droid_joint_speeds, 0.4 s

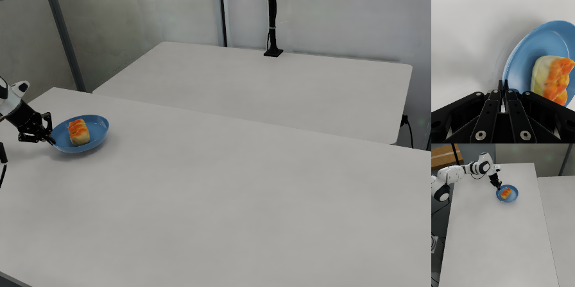R joints 39 45 9 -69 -35 114 6, 607 481 45, 34 -24 -91, 74 -52 42, 4. Camera -23 -612 761, 67 47 -57, 52 -85 -10

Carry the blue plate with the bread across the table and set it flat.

[-0.01, -0.03, 0.00, -0.05, 0.00, 0.02, 0.00, 1.00]
